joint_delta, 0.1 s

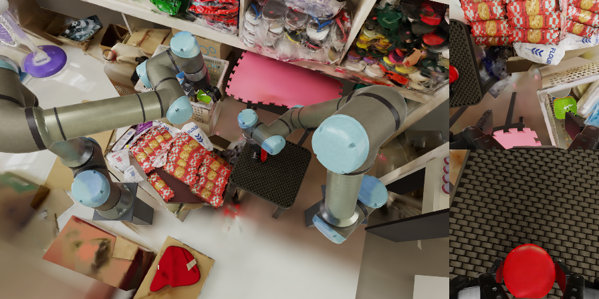R joints 130 -68 127 -137 -100 -33, 244 -151 -54, -7 -27 -96, -97 25 0, 65. L joints 28 -90 108 -118 -86 -27, 376 90 228, 15 -11 -98, 56 83 -1, 87. Camera -223 -5 1064, 40 2 -92, 2 -100 -2

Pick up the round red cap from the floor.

R501499500500500500483
